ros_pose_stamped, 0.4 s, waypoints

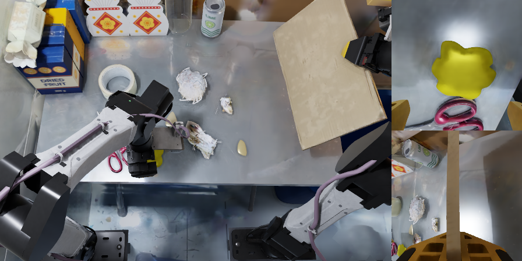R 399 -381 231, 54 48 -69, 4 -84 -55, 3. L 227 86 48, 0 0 -100, -99 -13 0, 86. Camera -6 -2 854, 33 -5 -94, -2 -100 5
right_pose: {position: {x: 0.3990, y: -0.3806, z: 0.2314}, orientation: {x: -0.917, y: 0.064, z: -0.276, w: 0.279}}
right_gripper: {position: 0.0031}
left_pose: {position: {x: 0.2269, y: 0.0864, z: 0.0479}, orientation: {x: -0.750, y: 0.661, z: 0.000, w: 0.002}}
left_gripper: {position: 0.0857}

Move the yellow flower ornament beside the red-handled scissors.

right_pose: {position: {x: 0.3990, y: -0.3806, z: 0.2314}, orientation: {x: -0.918, y: 0.062, z: -0.279, w: 0.277}}
right_gripper: {position: 0.0000}
left_pose: {position: {x: 0.2232, y: 0.0714, z: 0.0184}, orientation: {x: -0.746, y: 0.666, z: 0.012, w: 0.000}}
left_gripper: {position: 0.0862}
